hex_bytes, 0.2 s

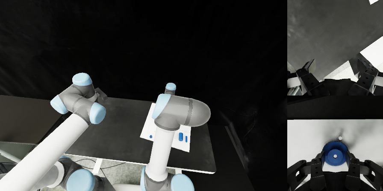R 226 926 735, 0 100 0, 95 0 -30, 43. L -273 657 472, 0 100 3, 71 2 -70, 85. Camera 964, 2 71 70, 100 -3 0

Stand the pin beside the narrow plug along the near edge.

76282373A8067F6801AFB800800800800800800004
